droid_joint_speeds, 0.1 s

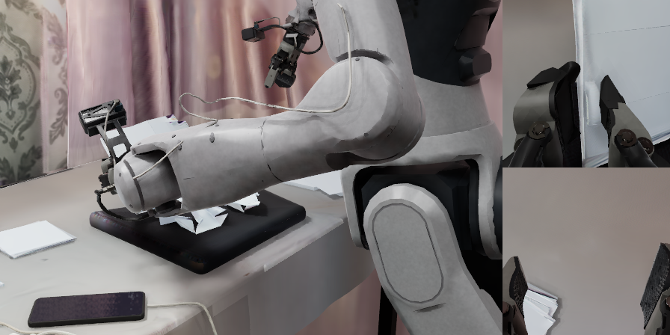R joints -46 -28 50 -92 -15 5 67, 475 -344 165, 33 23 -91, 26 -95 -14, 88. L joints 112 -71 -101 -99 63 -38 0, 361 276 116, 84 -49 -25, -44 -87 24, 13. Camera -445 994 451, 57 -77 -30, -80 -60 0

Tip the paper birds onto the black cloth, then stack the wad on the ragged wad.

[0.00, 0.00, 0.00, 0.00, 0.00, 0.00, 0.00, 0.27, -0.24, 0.08, 0.02, 0.01, -0.20, -0.02, -0.23, 1.00]
